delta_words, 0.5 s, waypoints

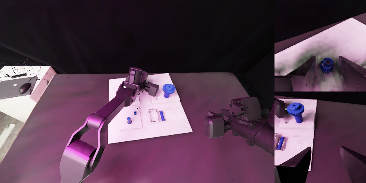R 276 385 189, -13 64 76, 99 -1 17, 44. L 38 518 457, 41 53 74, 88 0 -48, 35. Camera 548, -2 80 60, 100 3 0

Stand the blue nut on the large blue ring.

R right 0 tipaway 0 open 1 L left 1 down 1 tipaway 0 close 31
